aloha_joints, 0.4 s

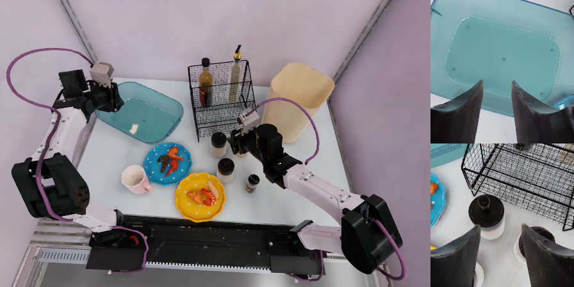R joints 33 75 42 14 -3 -2, 334 -73 179, 76 56 -32, 60 -80 1, 45. L joints 15 91 76 -22 22 15, 441 365 214, 82 -19 -54, -21 -98 2, 31. Camera -114 -8 864, 51 0 -86, 4 -100 2
[0.262, 1.592, 1.322, -0.387, 0.391, 0.260, 0.36, 0.574, 1.312, 0.728, 0.245, -0.051, -0.037, 0.53]

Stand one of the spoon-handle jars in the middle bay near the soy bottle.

[0.311, 1.616, 1.357, -0.462, 0.444, 0.340, 0.34, 0.629, 1.359, 0.753, 0.305, -0.002, -0.013, 0.54]
